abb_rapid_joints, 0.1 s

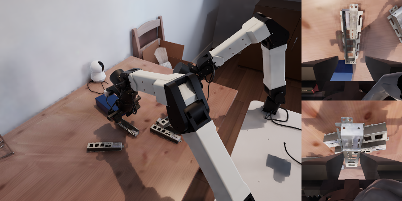R joints 35 113 71 -18 -21 -32, 339 14 61, 18 58 -79, -95 30 0, 28. L joints -20 137 119 -53 -5 -9, 515 132 49, 32 -3 -95, 16 99 2, 57. Camera 92 581 628, 42 -66 -62, -85 -53 0
T_ROB_R: MoveAbsJ [34.7,112.6,70.6,-17.8,-20.6,-32.2], vmax, fine, tool0;
T_ROB_R: g_MoveTo 27.7;
T_ROB_L: MoveAbsJ [-20.4,136.7,119.2,-52.9,-4.6,-9.4], vmax, fine, tool0;
T_ROB_L: g_MoveTo 56.8;

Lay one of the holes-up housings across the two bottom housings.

T_ROB_R: MoveAbsJ [35.8,113.4,72.7,-20.1,-24.5,-36.1], vmax, fine, tool0;
T_ROB_R: g_MoveTo 0.0;
T_ROB_L: MoveAbsJ [-20.2,136.7,119.3,-52.5,-3.9,-9.4], vmax, fine, tool0;
T_ROB_L: g_MoveTo 57.7;
